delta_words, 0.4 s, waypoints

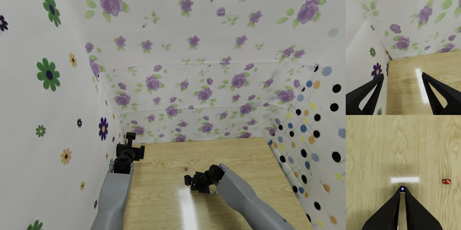R 108 882 290, -47 88 -3, -6 0 100, 11. L -216 722 448, -6 60 79, 99 14 -3, 89. Base. Camera 930, 0 73 69, 100 0 0

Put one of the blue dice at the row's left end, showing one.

R right 2 down 12 near 16 tipnear 1 tipleft 14 close 4 B500500500
